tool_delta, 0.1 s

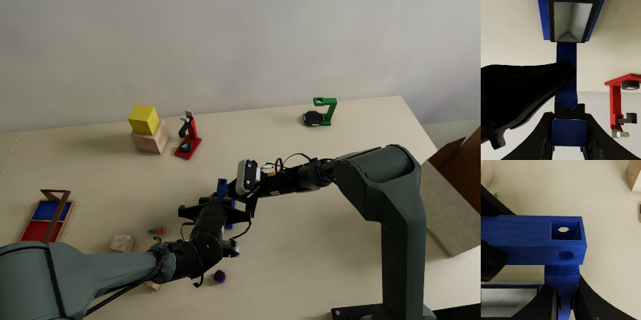R -39 668 356, -86 50 10, 9 -3 100, 12. L -50 613 310, 10 59 80, -100 4 9, 21. Camera 723, 0 82 57, 100 0 0

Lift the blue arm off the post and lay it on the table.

R504495502502501502488 L510505504498503502486
